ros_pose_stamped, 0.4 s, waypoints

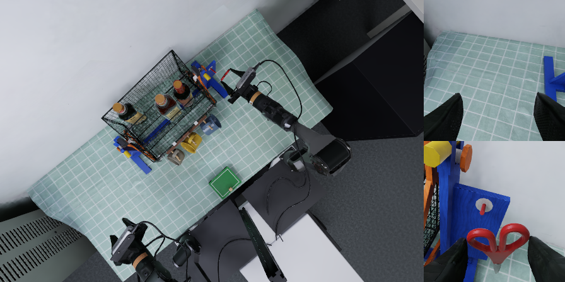R 433 -269 185, 93 12 -35, 21 -95 25, 52. L 238 357 301, 79 26 -56, 27 -96 -5, 59. Camera 252 -44 1085, 3 -2 -100, -63 -78 0
right_pose: {position: {x: 0.4334, y: -0.2688, z: 0.1849}, orientation: {x: 0.805, y: 0.160, z: 0.570, w: 0.039}}
right_gripper: {position: 0.0521}
left_pose: {position: {x: 0.2377, y: 0.3569, z: 0.3005}, orientation: {x: -0.875, y: -0.110, z: -0.462, w: 0.089}}
left_gripper: {position: 0.0585}

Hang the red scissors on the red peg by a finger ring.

right_pose: {position: {x: 0.4354, y: -0.2652, z: 0.1872}, orientation: {x: 0.799, y: 0.164, z: 0.578, w: 0.040}}
right_gripper: {position: 0.0114}
left_pose: {position: {x: 0.2377, y: 0.3568, z: 0.3005}, orientation: {x: -0.876, y: -0.109, z: -0.462, w: 0.089}}
left_gripper: {position: 0.0596}
